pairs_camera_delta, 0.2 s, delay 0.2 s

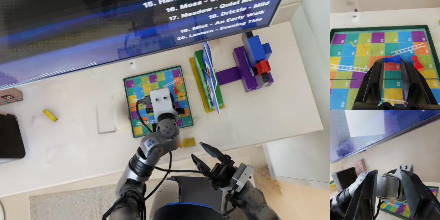R 79 95 675, -72 -67 -16, 60 -73 34, 30. L -4 -47 857, -8 -69 72, 98 -19 -7, 21. Camera 850, -12 -18 -98

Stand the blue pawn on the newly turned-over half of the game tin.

R: position x=+0 y=+0 z=+0 rotation rx=+0.0 ry=-0.1 rz=+0.0 grip=+1 | L: position x=+0 y=+2 z=+7 rotation rx=-0.5 ry=+0.3 rz=-0.6 grip=-21
